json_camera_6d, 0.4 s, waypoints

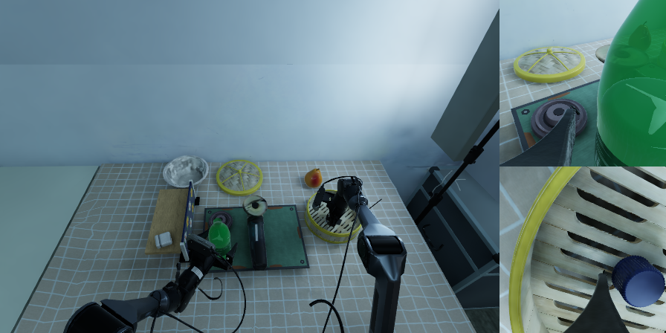R 324 202 1045, -1 61 79, 42 -72 56, 50. L -93 238 854, 45 -46 77, 88 35 -31, 98. Camera 925, 1 -71 -71
{"right": {"position": [0.324, 0.202, 1.045], "rotation": [-0.909, -0.337, 0.245, 0.417, -0.717, 0.559], "gripper": 0.050}, "left": {"position": [-0.093, 0.238, 0.854], "rotation": [0.129, -0.816, -0.564, 0.883, 0.353, -0.310], "gripper": 0.098}}

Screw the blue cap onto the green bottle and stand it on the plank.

{"right": {"position": [0.324, 0.202, 1.047], "rotation": [-0.909, -0.338, 0.246, 0.417, -0.714, 0.563], "gripper": 0.049}, "left": {"position": [-0.092, 0.236, 0.856], "rotation": [0.115, -0.817, -0.565, 0.888, 0.340, -0.311], "gripper": 0.098}}
